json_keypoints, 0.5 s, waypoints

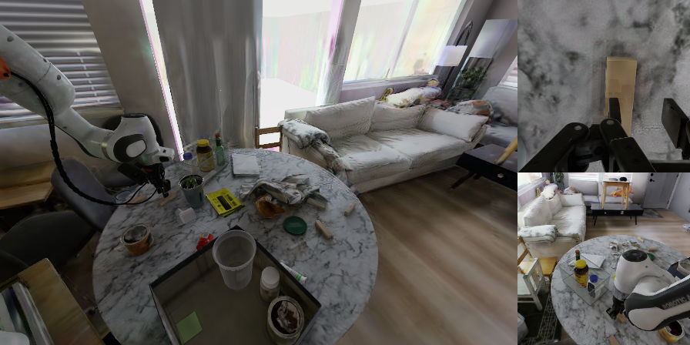R 538 197 37, 1 1 -100, -1 100 1, 39. Camera 240 -518 606, 67 47 -57, 58 -82 0
{"arm": {"points": [536.7, 196.1, 157.3, 538.3, 167.8, 37.0, 537.5, 227.1, 37.6]}}

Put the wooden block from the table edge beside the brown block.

{"arm": {"points": [450.1, 276.3, 175.5, 451.1, 238.8, 55.6, 448.9, 313.2, 55.4]}}
